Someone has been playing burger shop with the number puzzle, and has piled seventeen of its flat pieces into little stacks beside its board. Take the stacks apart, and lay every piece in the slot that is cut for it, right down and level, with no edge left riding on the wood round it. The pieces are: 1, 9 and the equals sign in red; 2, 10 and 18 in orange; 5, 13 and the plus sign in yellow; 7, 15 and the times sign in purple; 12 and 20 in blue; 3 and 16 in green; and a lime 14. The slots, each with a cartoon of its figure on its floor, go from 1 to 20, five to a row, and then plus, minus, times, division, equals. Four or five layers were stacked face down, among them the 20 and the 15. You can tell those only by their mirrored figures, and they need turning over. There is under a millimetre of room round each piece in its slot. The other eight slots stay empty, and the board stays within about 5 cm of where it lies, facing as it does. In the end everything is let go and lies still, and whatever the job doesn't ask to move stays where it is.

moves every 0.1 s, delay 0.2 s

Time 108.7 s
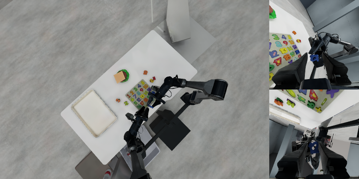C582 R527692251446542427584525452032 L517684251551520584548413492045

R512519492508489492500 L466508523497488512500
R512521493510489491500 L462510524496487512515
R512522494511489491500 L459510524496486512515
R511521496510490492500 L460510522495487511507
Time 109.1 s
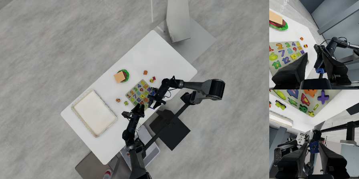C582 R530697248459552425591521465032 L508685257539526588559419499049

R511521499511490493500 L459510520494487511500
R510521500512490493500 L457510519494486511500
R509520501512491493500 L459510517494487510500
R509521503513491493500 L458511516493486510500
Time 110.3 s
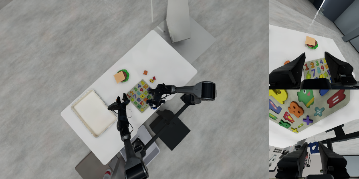C582 R537715248497583444600505502032 L472693273489549586574446540059

R498515513516492498500 L465514499486488504500
R496516515518491499500 L462517498484486504500
R492516518521490500500 L461520495480485503500
R490515520522489501500 L463522492478485502500
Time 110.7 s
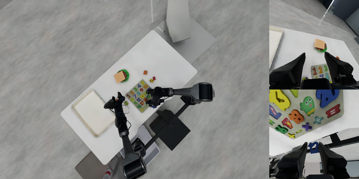C582 R537720250504590457599501512032 L461697275475559577571457556059

R486513520523490502500 L470523489477487499500
R483511520523490504500 L476524487477489496500
R479508519523490505500 L486524486476491493500
R476505518522489506500 L492523485476492491500
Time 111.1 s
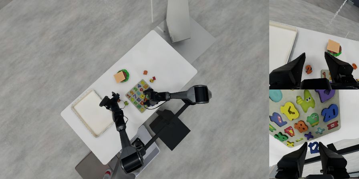C582 R534724255509598480597496524032 L449703273463573557561473574059

R473502516521489508500 L500521484476495489500
R471500514521489509500 L505520484477497488500
R468498511521490511500 L512518485478499486500
R465495508520490512500 L517516486479501484500
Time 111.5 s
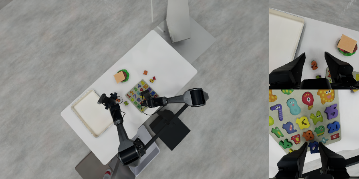C582 R528726260505600505593494535032 L447709270466588534554488584059

R463493506519490513500 L522513487480503483500
R464492505518490513500 L525511488482504483500
R474493504513493510500 L518507491487503487500
R477496507512494509500 L517509493490503489500
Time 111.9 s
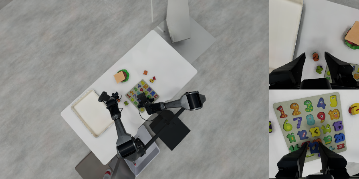C582 R517726262492596526589495544032 L452714266482597514553498585059

R479498510511495509500 L515511494491504490500
R480499511511496509500 L515512494491504491500
R483499509509496508500 L512510495493503492500
R488502505507497506500 L508509496495502495500
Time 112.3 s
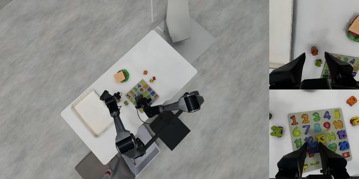C582 R510725264482591538587497549032 L458716265494600504556500583059

R493504503505497504500 L504509497497501497500
R496506502503498502500 L502510497
R497507501503498501500 L501511497
R498507501503498501500 L501512496
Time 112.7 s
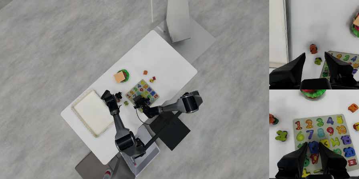C582 R506726266475587543586499551032 L460719264500600501558500582059

R498506501503498502500 L501512497
R499504501502498501500 L501509497
R500502502 L501506497
R500501502 L501505497
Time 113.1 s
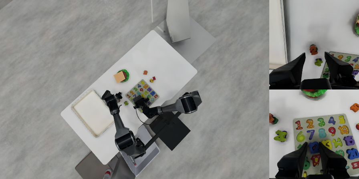C582 R506728266474586544586500552032 L460721264500600500558500582059

R500501502 L501505497
R500501502 L501504497
R500500502 L501502498
L500501499
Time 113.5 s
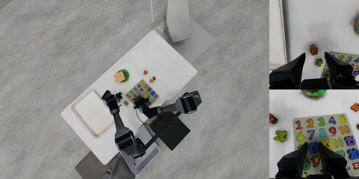C582 R505728266474586544586500552032 L460722264500600499558500582059

hold
hold
hold
hold
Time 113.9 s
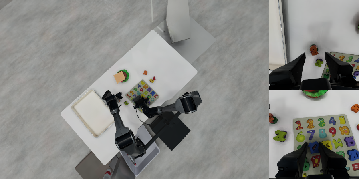C582 R505728266474586544585499553032 L461723264501600499558501582059

R501502499501500501500 L498506500500495500495
R501503498 L496511501500490500495
R501503498 L496510501500490500492
R500503498 L496510501500493501492
R500504499 L497509500500496501492
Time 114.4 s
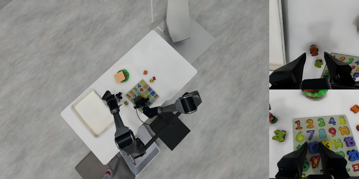C582 R506729266473585545585499553032 L460724264501600498555501584054

R500503499 L497507500500498501494
R501502499 L497506500
R501502499 L497506500
R501502499501501500514 L497505500
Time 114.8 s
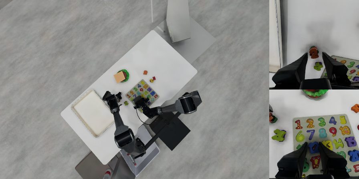C582 R506730266473585545585499553032 L460727264501600498551501586044

R500502499 L498504500
R499501498500501500496 L498502500
R498500499500501500492 L498501500
R497499498500501500495 L498501500
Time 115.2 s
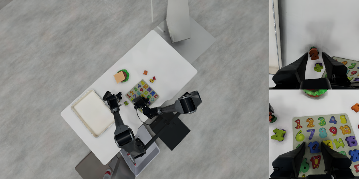C582 R506730265473585546585499553042 L460729264501600498551501586044

R496498498 L498501500
R497498499 L498501500
R499498500
R500498500 L499500500500499500495
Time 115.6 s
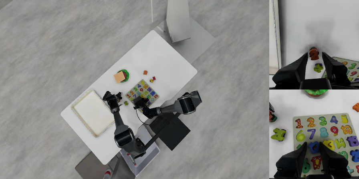C582 R505731265473585546585499553035 L460729264501600498551501586044

L499500500500500500495
R500498500 L499500500500500500492
R499498500 L499500500500500500492
L499500500501500500492
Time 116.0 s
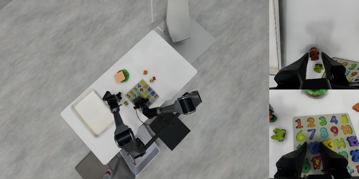C582 R505731265473585546585499553035 L460729264500600498550501586038

L499499500501500500492
L500499500500500500492
L501499500500500500492
L500499500500500500492
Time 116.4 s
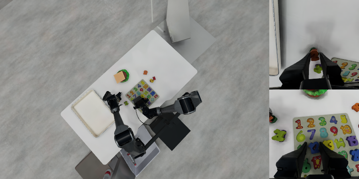C582 R505730265473585546585499552035 L460729264500600498550501586027

L500499500500500500495
L500499500500500500495
L500499500500500500506
hold
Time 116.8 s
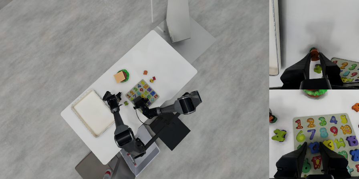C582 R505730265473585546585499552035 L460729264500600498550501586025

hold
hold
R500491500499498499500
R501483500499497497500
R508482512496498495524
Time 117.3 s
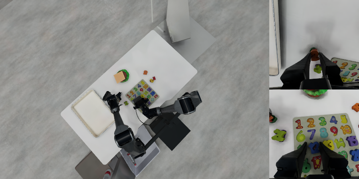C582 R505730265473585546585498552035 L460729264500600498550501586025

R514482525493499495524
R522488535492501495512
R527495539492502495500
R528499537492502496500
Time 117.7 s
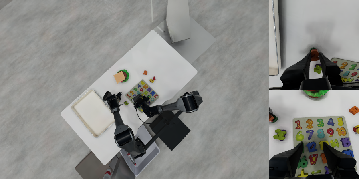C582 R508726268477588541583496555058 L460729264500600498550501586025

R528500535491502497500 L500494500
R527499535491502497500 L500489500
R527499535491503496500 L500484501501501500500
R518498524494502498500 L500485501
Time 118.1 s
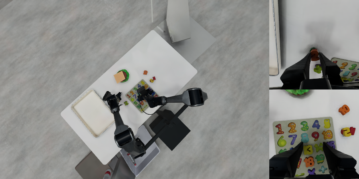C582 R517726281484593533585496553058 L460729264500600498550501586025

R519498523493502498500 L508490506501504500500
R522498527492502498500 L517494511500508500500
R525498531490502497500 L522496514500510500500
R527499534490503496500 L530497518500513500500
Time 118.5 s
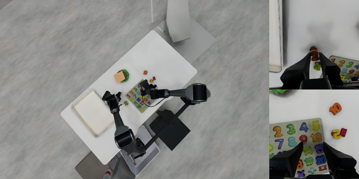C582 R525725289489596526586496550058 L460726265500600499551501586025

R527499534491503496500 L533500519499514500500
R529499535491503495500 L536502520499515500500
R522498523494502497500 L525504513499511500500
R520497520494502497500 L526504513499511500500
